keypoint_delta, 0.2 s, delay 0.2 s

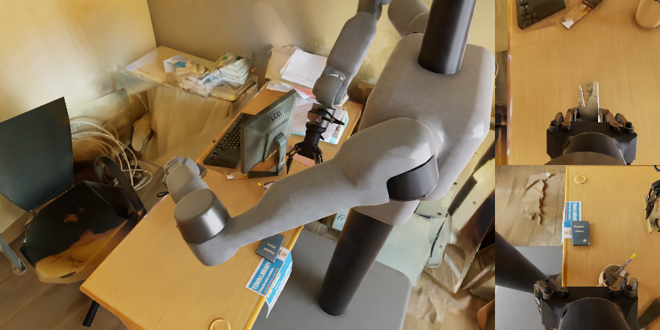R 174 854 753, -25 87 -43, -87 -1 48, 87. L -163 968 685, 9 96 25, 81 8 -58, 45. Camera 1024, 0 72 69, 100 0 0

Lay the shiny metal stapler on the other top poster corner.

R500500500504500498496500502 L572498417471496523542504471
